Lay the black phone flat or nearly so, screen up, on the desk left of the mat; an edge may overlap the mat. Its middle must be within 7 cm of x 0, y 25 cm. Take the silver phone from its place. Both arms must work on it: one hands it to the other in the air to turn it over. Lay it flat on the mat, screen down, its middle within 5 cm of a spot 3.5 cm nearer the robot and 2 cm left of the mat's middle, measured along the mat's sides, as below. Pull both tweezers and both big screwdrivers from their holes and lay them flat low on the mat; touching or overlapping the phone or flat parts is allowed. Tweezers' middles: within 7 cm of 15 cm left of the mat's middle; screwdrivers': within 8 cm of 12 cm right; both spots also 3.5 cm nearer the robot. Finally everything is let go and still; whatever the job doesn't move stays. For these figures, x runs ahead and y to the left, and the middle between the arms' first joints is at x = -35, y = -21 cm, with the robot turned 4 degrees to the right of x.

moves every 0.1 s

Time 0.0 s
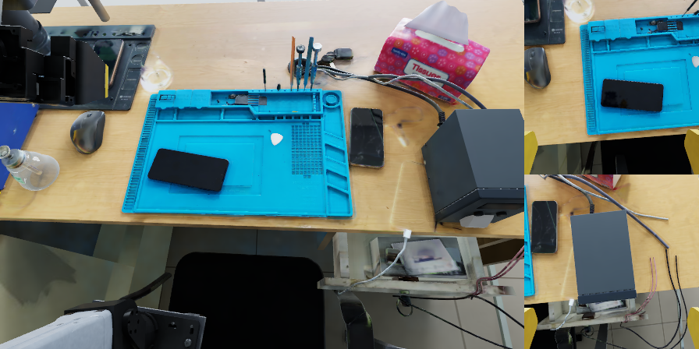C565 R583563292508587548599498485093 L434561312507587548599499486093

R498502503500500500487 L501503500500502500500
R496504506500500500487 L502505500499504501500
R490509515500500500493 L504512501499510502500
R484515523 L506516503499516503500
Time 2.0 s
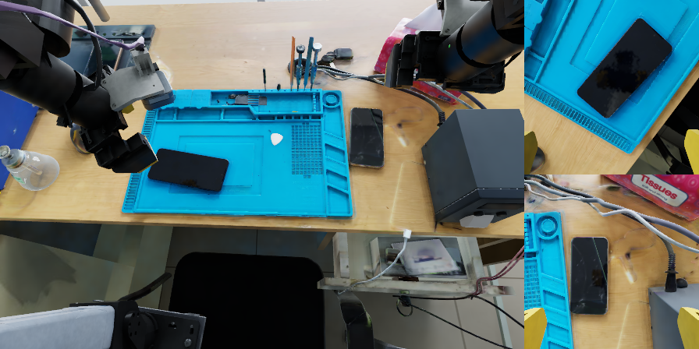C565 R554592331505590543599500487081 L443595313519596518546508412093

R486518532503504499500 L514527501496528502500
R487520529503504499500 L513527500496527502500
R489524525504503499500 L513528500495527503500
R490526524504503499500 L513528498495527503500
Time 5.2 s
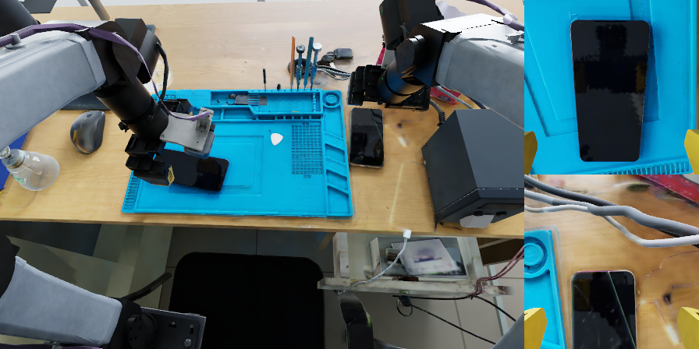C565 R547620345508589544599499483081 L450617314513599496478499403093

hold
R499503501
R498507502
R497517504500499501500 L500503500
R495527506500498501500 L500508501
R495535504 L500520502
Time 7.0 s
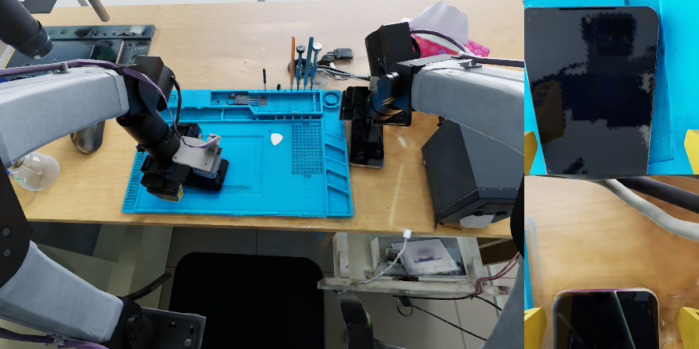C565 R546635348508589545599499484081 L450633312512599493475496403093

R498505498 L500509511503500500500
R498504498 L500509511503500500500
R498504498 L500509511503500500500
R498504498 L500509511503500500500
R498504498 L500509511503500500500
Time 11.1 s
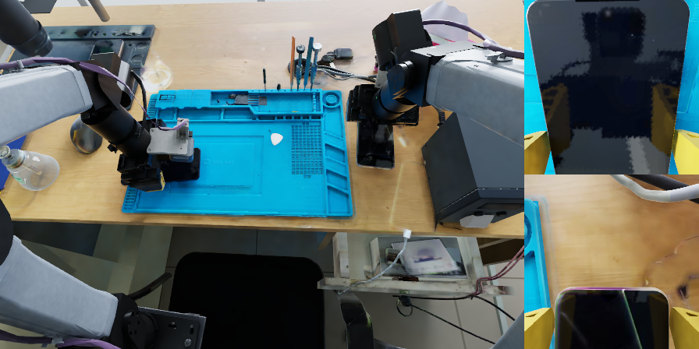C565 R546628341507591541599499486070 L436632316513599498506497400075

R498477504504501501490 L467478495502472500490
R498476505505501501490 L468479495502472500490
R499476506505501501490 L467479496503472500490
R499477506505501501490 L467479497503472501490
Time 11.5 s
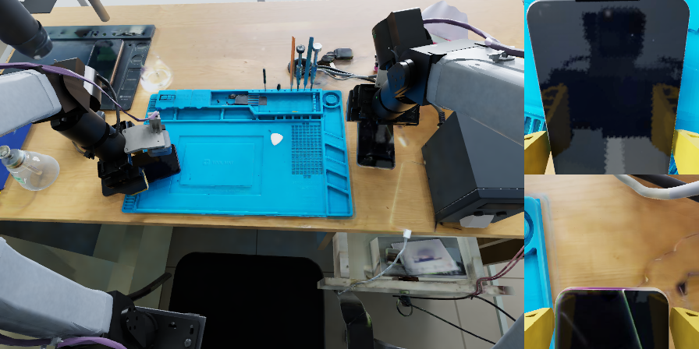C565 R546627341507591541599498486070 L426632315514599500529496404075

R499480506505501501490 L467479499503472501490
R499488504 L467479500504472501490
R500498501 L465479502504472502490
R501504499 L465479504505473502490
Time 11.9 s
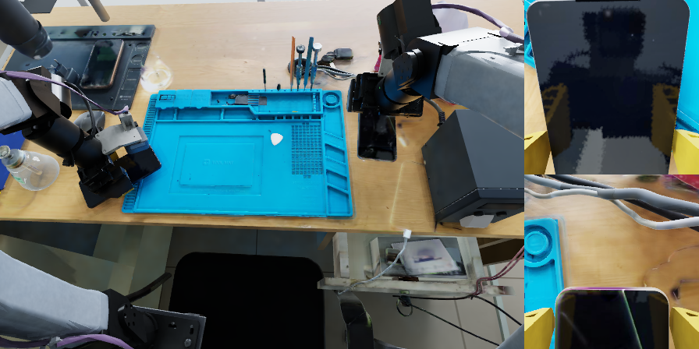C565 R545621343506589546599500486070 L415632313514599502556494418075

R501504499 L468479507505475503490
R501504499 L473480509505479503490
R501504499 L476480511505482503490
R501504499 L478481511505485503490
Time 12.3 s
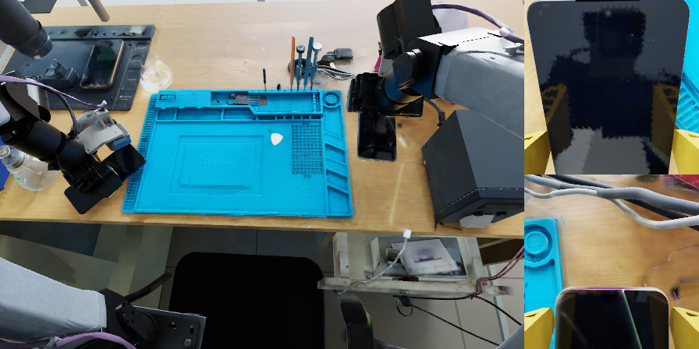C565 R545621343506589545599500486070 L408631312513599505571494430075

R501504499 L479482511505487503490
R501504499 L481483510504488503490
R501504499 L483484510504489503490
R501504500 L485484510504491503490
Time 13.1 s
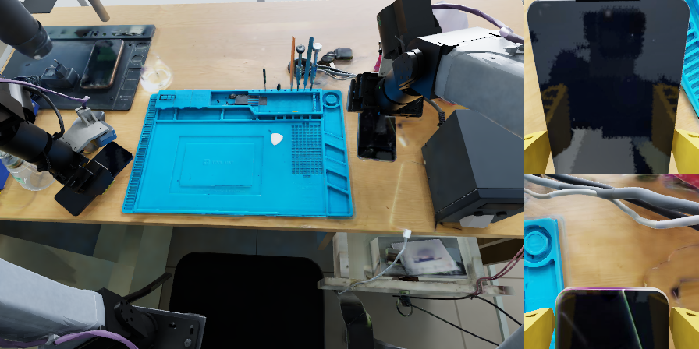C565 R545621343506589545599500486070 L402631313512599506581494441075

R501504499 L489483510504495503490
R501503500 L491483509504496503490
R501503500 L491483509504497503490
R501502500 L491484509504497503490
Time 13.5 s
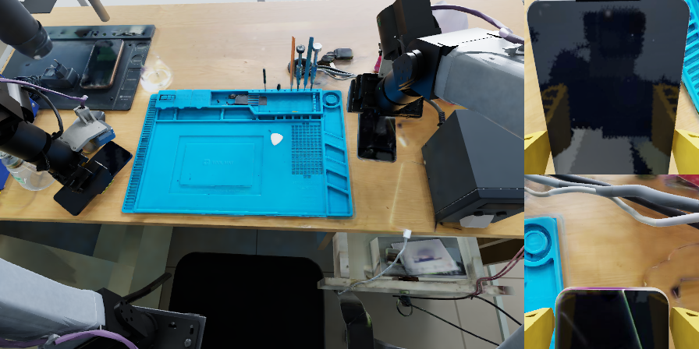C565 R546621342506589545599500486070 L402631313511599507581495442075

R501502500 L492484509504497503490
L493485507503497503490
L496489503502498502490
L499492499
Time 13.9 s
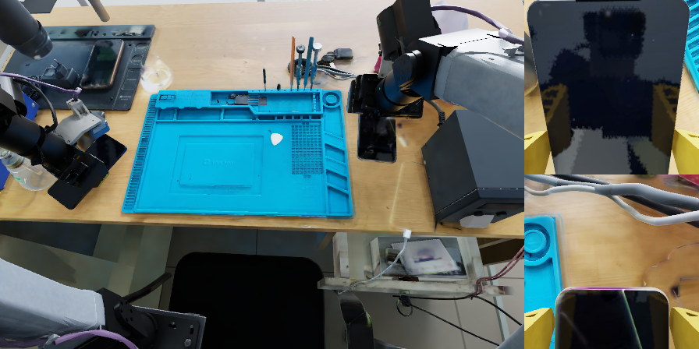C565 R546622342507589545599500486070 L400628316509599510583498444075

L501494498
L501494498
L501494498
L501495498
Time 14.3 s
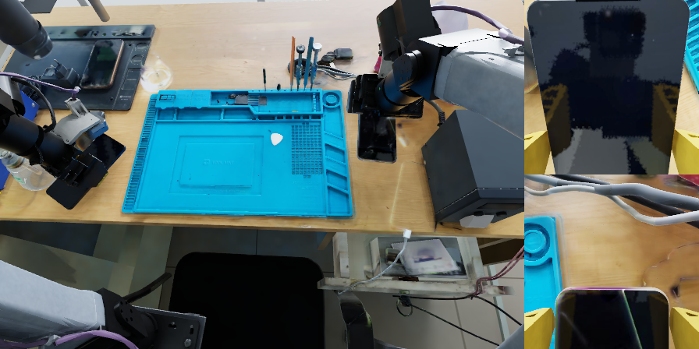C565 R546622342507589545599500486070 L400628315508599510583499444075

L501497499
hold
hold
hold
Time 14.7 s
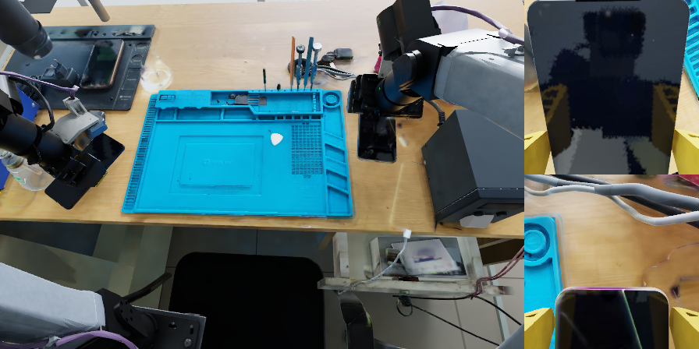C565 R546622342507589545599500486070 L400627315508599510583499444075

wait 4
R497498500500499502490 L500504500
R494496499500499504490 L500507501
R486492498500498510490 L499514502
R478487496500498516490 L498521503
R470481495500497522490 L498526503
R466475494500497526490 L498530501
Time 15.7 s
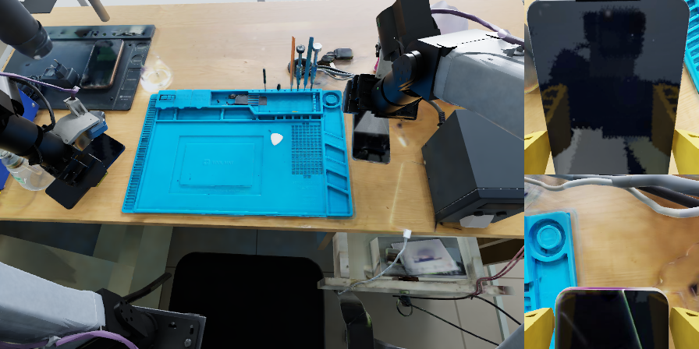C565 R542622342498590544599509486070 L400628316508599511583500444075

R464469493501496528490 L499531500
R462463492502496529490 L499528500
R461458492503496530490 L499524501
R460455492504496531490 L499521501
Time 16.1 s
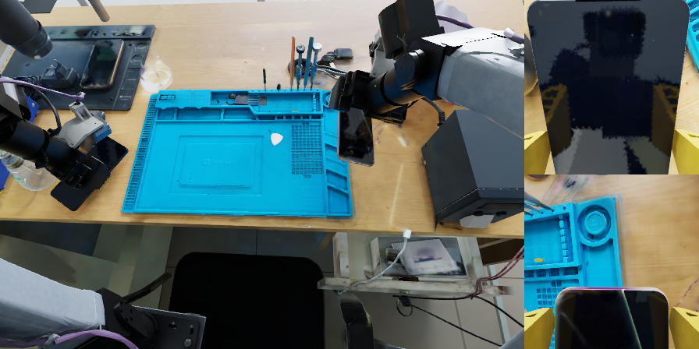C565 R533619340477588542595530488070 L399631316508599511583500444075

R460455493504496531490 L500520500
R461456494504496531490 L501519499
R461457494504496531490 L501519498
R461457494504496532490 L501516498
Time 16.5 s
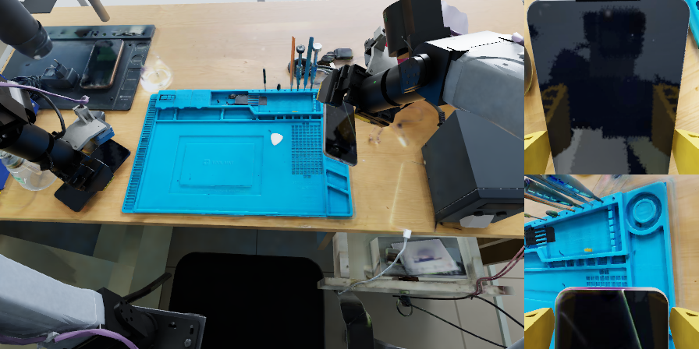C565 R524615338458581541585551488070 L400634316508599510583499444075

R462457494505495532490 L500509499499500499514
R462456494506495533490 L499502501501500500511
R463456495506494532490 L499493501501500500510
R464455495507494532490 L500487500
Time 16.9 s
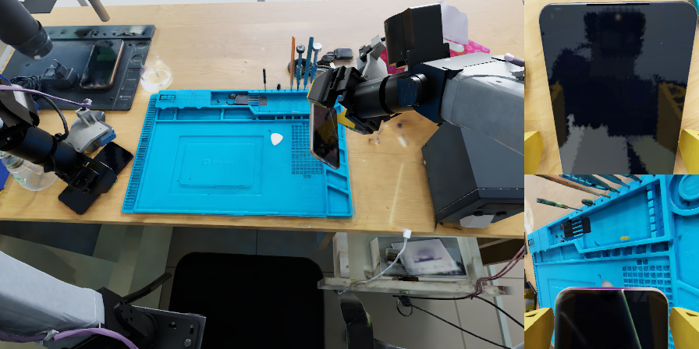C565 R516614337441569541571569487070 L399636316508599511583499444086

R466454496507494530490 L504474499501499498500
R468455496507494529490 L508461499502498496500
R469454496508493528490 L518456500505493492500
R469454495508493526490 L527455500509489487500
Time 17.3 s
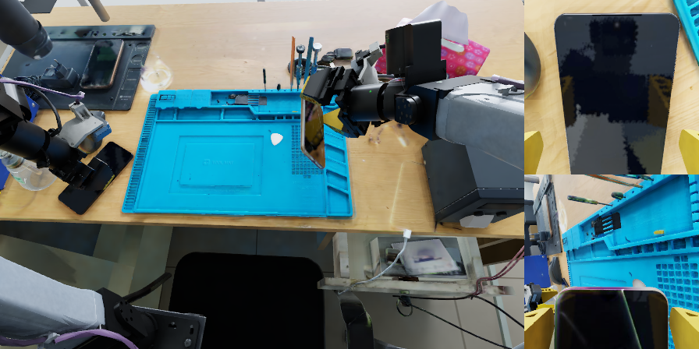C565 R511612337429556542556582486070 L400630317509599513584499446086

R469456493508492525490 L537461498511485482508
R470458493508492524490 L544468497511483478508
R472460493508492523490 L549474494510482475505
R474462493507492522490 L549475497511482474500
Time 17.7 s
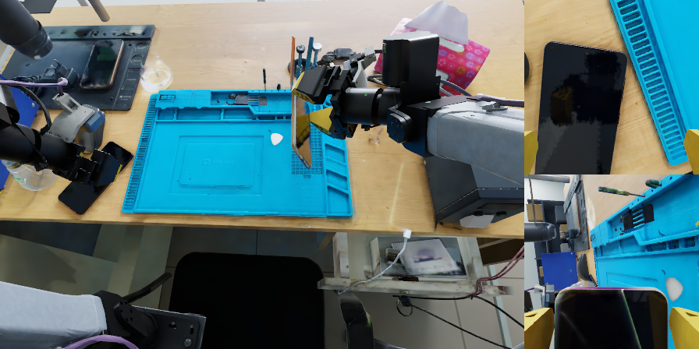C565 R505608336420542544541590489070 L409622315521594525591490460093

R475465493507492520490 L548473502513482475500
R476470492506492519490 L546471505515482476500
R477475492505491518490 L545470509516482477500
R478479491504491518490 L545469510517482477500
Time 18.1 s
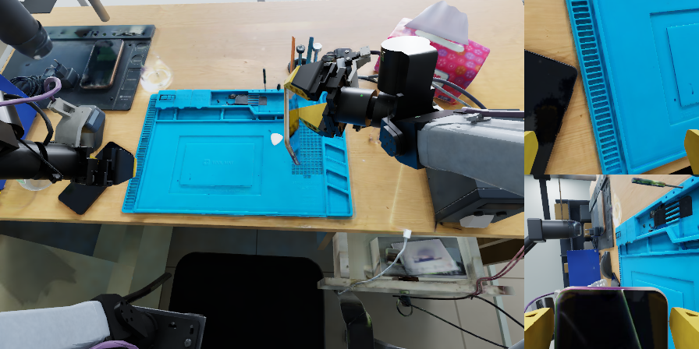C565 R501604336415529544528596492070 L420618313533586539594475476093

R479480491504491517490 L545469511516483476500
R480478490504492517490 L544469511515484476500
R480476490505492516490 L543469512513487475500
R481476490505492516490 L543470511512488475500
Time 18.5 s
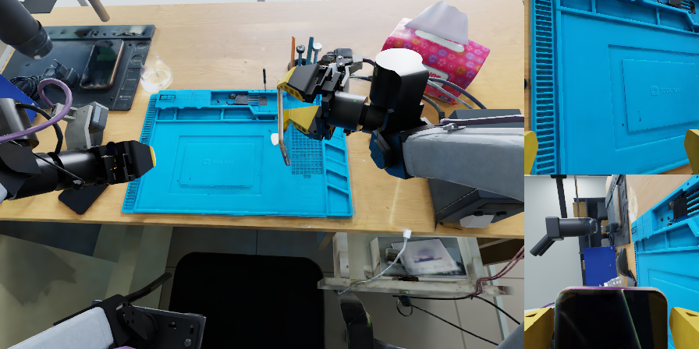C565 R497604336412518543516598492070 L432613314541574553590458489093

R481477490505492516490 L542470510510491474500
R482479489505492515490 L543471509508493473500
R483480489505492514490 L542470509507496472500
R485480489505492513490 L544471507505498472500
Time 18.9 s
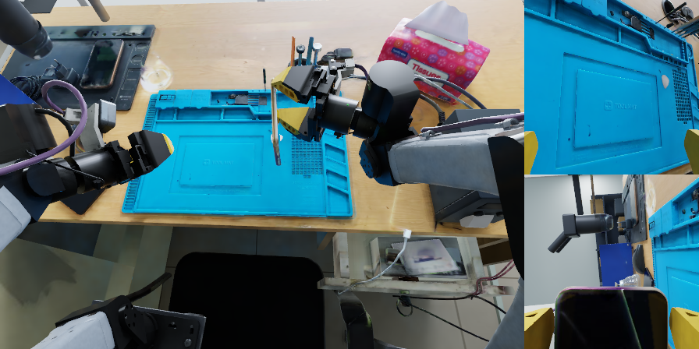C565 R493603336410507542505600492070 L443609314551562559579439495093

R488480490505493510490 L544472505503502471500
R491482490505493507490 L545471504503504470500
R493483490505494504490 L545472503502506469500
R494486490505494503490 L546473502500508469500
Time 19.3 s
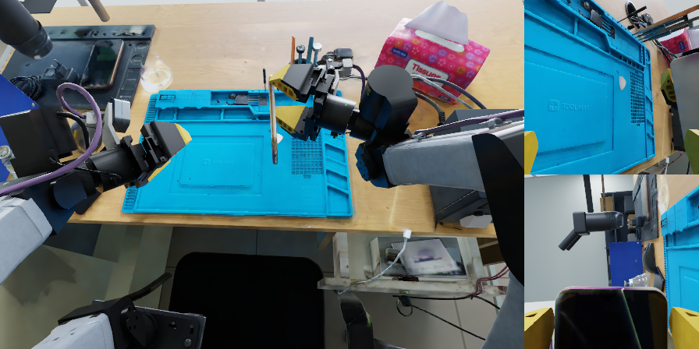C565 R492601335409502542500600493070 L454606315566548558561421497093

R494488490504494502490 L546473502500509469500
R494488490504494502490 L545474501499510469500
R494490492503495502490 L541475500499509471500
R496491494503496501490 L537473500501509474500
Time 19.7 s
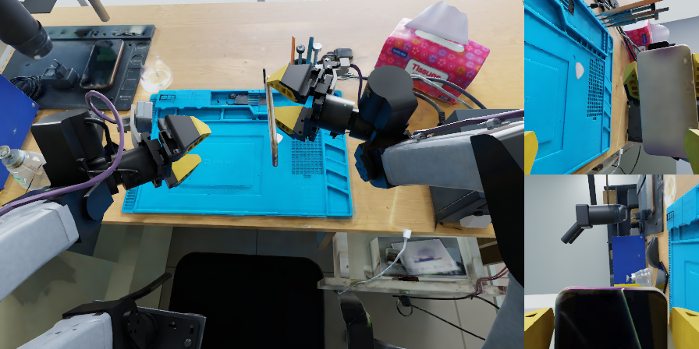C565 R491599334407500538498600495070 L465604315580532551537407501093

R498494497 L533472501502508476500
R500495500 L529473500503508479500
R500496501 L523475500504507484500
R501496502 L519475499506506487500
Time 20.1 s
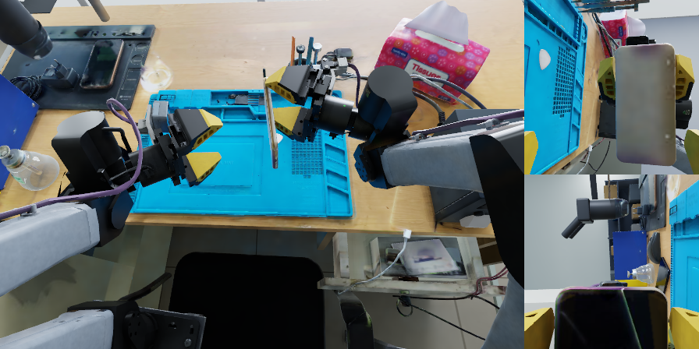C565 R490599333407500536498600496070 L472602316586519548520402504093

R501496502 L518477498506506488500
R501496502 L517481496505506489500
R501496502 L517484495504506490500
R501496502 L516482495505506491500
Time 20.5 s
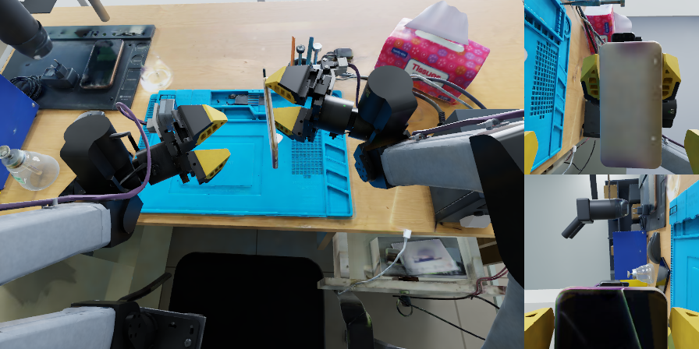C565 R490599333407500536498600496070 L475600316588511546510401504093

R501497502 L516483495505506491500
R501497502 L514484495505505493500
R500497502 L510486495505504495500
R501497502 L507487495505504497500
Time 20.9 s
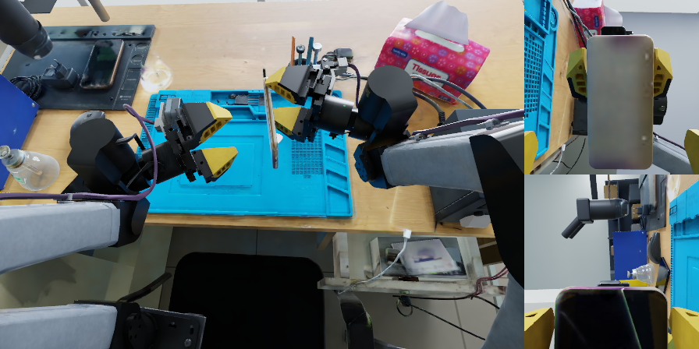C565 R490599333407500536498600496070 L478598316589506545505400504093

R500497502 L506490496505503498500
R500497501 L506492496504503498500
R500498501 L506493495504503499500
L505495496503503499500
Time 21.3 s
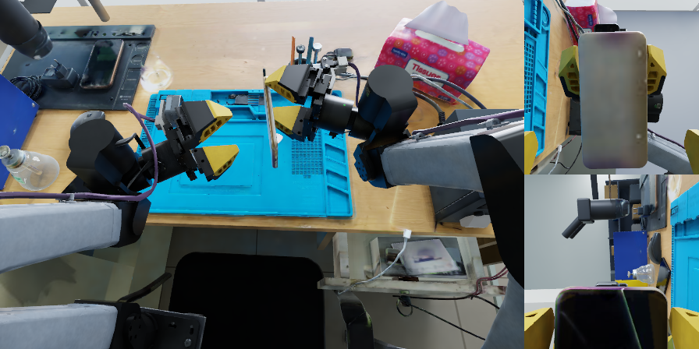C565 R490598333407499536498600496070 L478597316590504544503400501093

L503496496502502499500
L502497498
L501499498
hold
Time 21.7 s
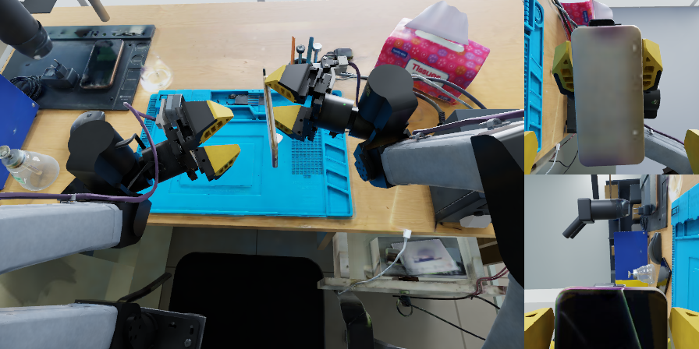C565 R490598333407499536498600497070 L479596315590502543503400499093

hold
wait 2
L504501502
L507501503499501500500
L516502508498502500500
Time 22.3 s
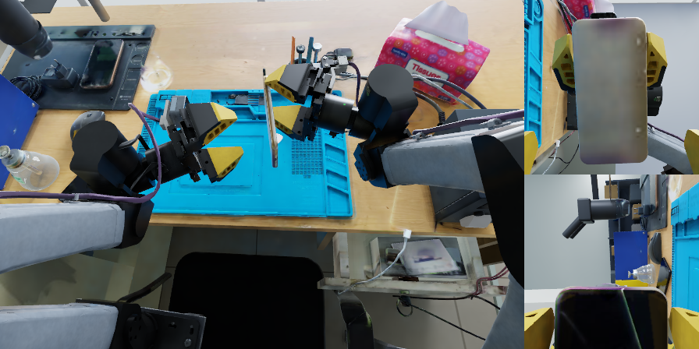C565 R490598333407499536498600496070 L481597314592503540503400501093

L520500514499501500500
L518496517
L515493520501498500500
L511493520501496500500
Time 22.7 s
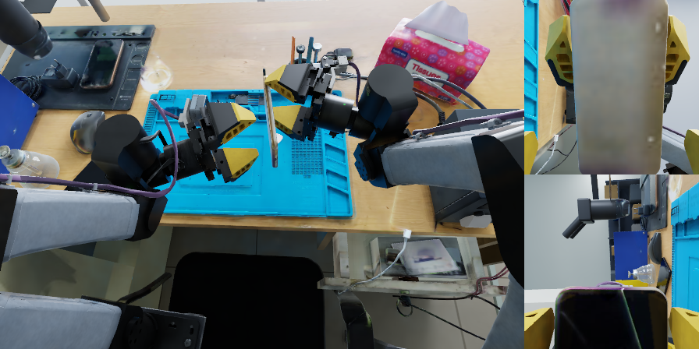C565 R490598333407499536498600496070 L488598315594503534503400502093

L511494520501496500500
L509496519500496500500
L505497518500495500500
L504496517500495500500
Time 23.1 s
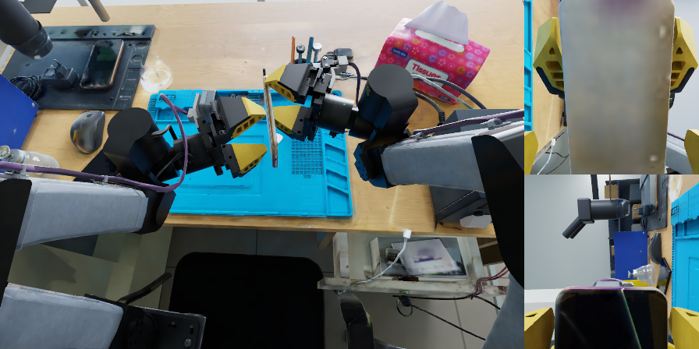C565 R490598333407499536498600496070 L491597316594503534503400503093

L505496517500495500500
L507495517501495500500
L505496516501495501500
L503496516501495501500
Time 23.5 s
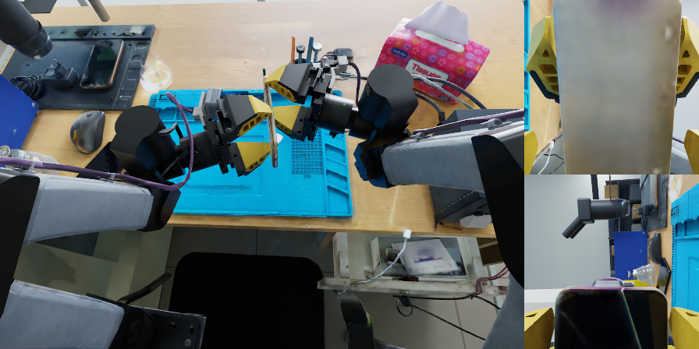C565 R490598333407499536498600497070 L493597317594503534503400503093

L502496516501495501500
L502497515500495501500
L501499514500496501500
L499500513499495501500
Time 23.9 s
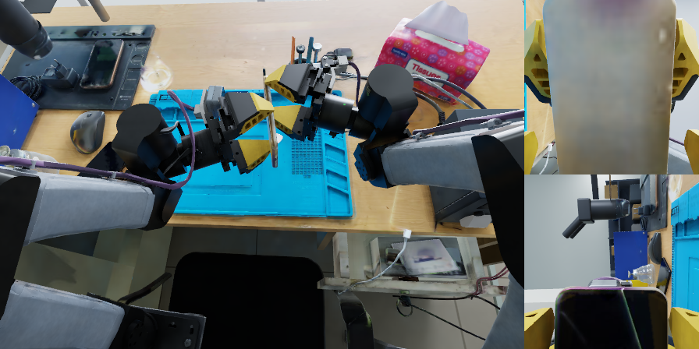C565 R490598333407499536498600497070 L494597317594503534502400502093

L499500514499495501500
L499498513500495501500
L499498513500496501500
L499499511500497501460
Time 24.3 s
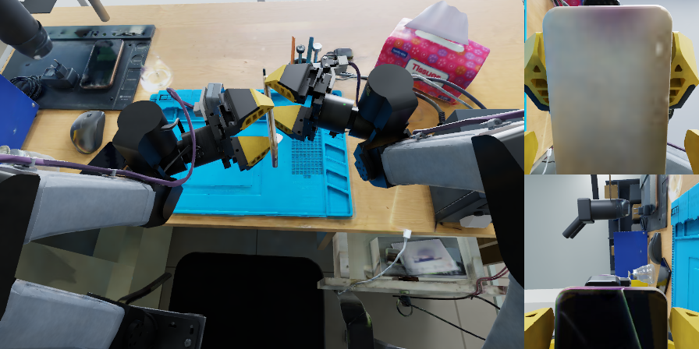C565 R490598333407499536498600497070 L494596319593503536503400502084

L499501507500498501460
L499502503500498501460
L499500503500499500460
L499500503500499500460
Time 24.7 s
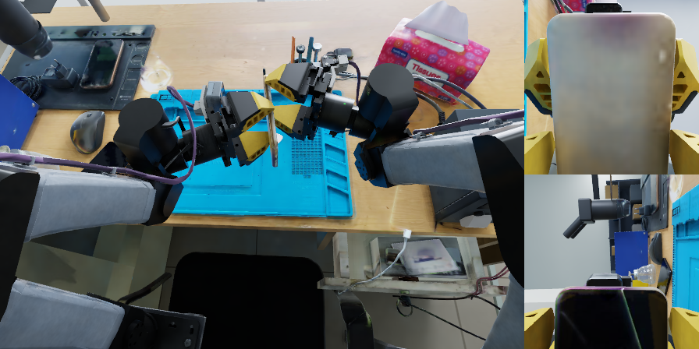C565 R490598333407499536498600497070 L494596320593504536503400503070

L499500503500499500460
L499500502
L499501502
L499500502
L499501502
L499500502
hold
R500501499500500500524
R500501500500500500524
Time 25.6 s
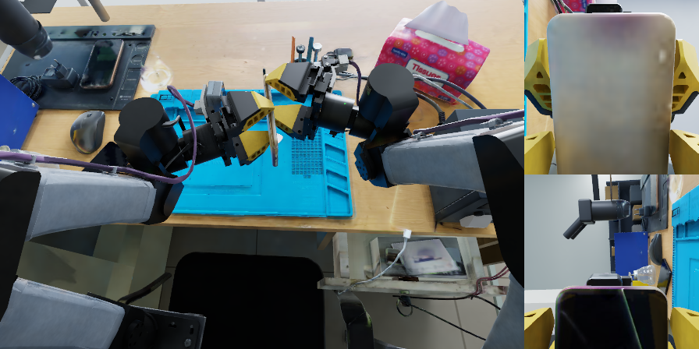C565 R490598333407499536498600497081 L494597321593504537503400504070

R500501500500500500522
L501495497503502499490
L502492495504503499490
L502491495504503499490
R504501498 L502492495504503499490
R509501496 L501492496504502499490
R520502492 L501492496504502499490
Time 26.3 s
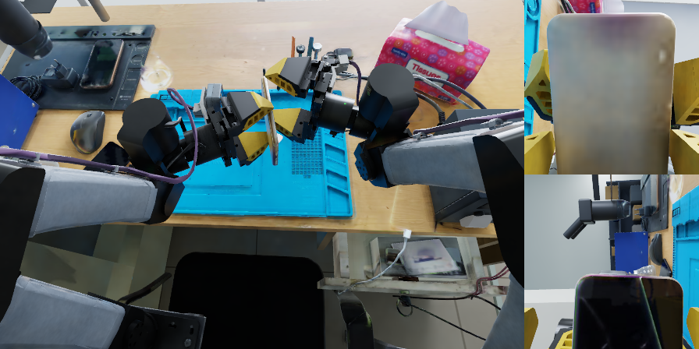C565 R491598333407499536498600497092 L493599322592506539504400506070

R531502487 L501492496504502499490
R537502487501501498500 L500494496504503501490
R538500488504501496500 L499496497504503504490
R531499490507501492500 L496500498504505510490
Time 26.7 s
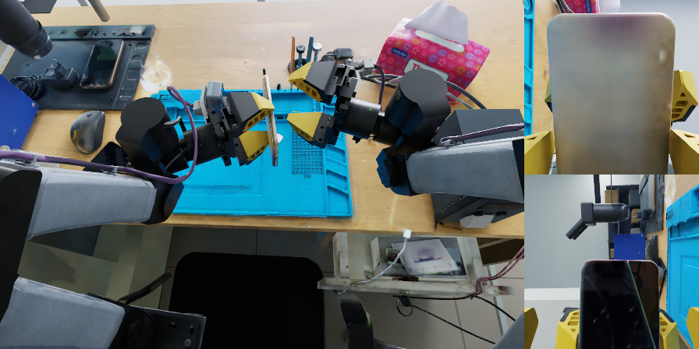C565 R501596330408500539500600500092 L494597321593506537506400501070

R525502492509501488500 L493506499504506516490
R520507494510503485500 L489512500503507521490
R519513496509504482500 L487521498501508525490
R519518497508505481500 L487528494498509527490
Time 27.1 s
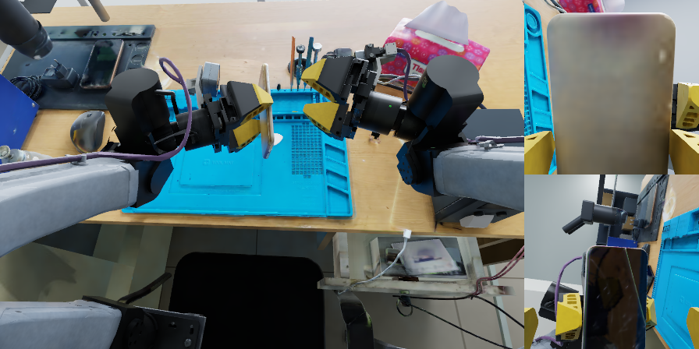C565 R506592329409504541512598517092 L492595324592518534523403488070

R521519499507506480500 L486532491497509528490
R522520500507507480500 L485533488496510528490
R523520501508508480500 L483532487497509529490
R523519502508508480500 L482530488498508529490
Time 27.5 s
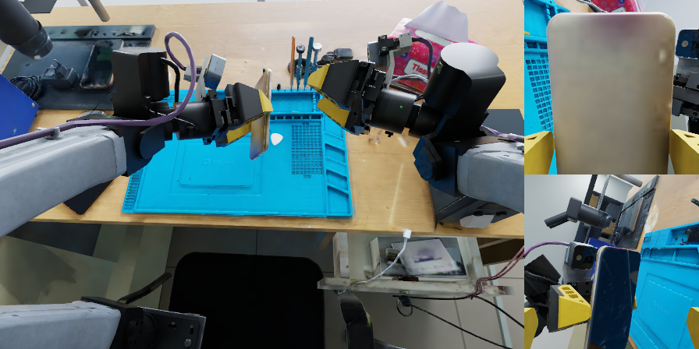C565 R510591328412513546529591530092 L490599324588538528545413479070

R524519502508509480500 L481531488498507530490
R524518502508509480500 L480532487497507530490
R524517502509509480500 L480533487497507530490
R525518501509509480500 L480534487496508530490
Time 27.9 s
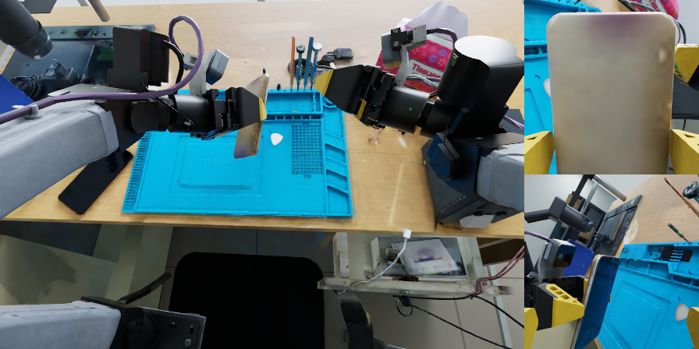C565 R515591329418520554546579541092 L486602325577557528564429469070

R525518501509509480500 L480537487495508531490
R526518501509509480500 L481539486495508531490
R525517501509509480500 L481540484495508531490
R525516501509509480500 L480542485495508531490
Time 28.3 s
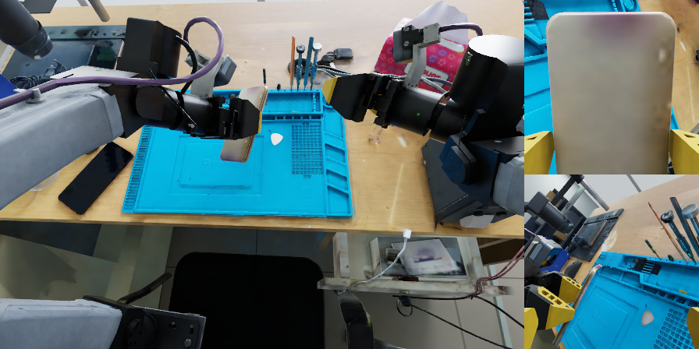C565 R520590330426524562561562549092 L482608325562574527577450461070

R526516501509509480500 L478542487496508531490
R526516501509509480500 L477543488496507531490
R527516501509510480500 L476542488497507531490
R526515501510510480500 L476542488497507531490
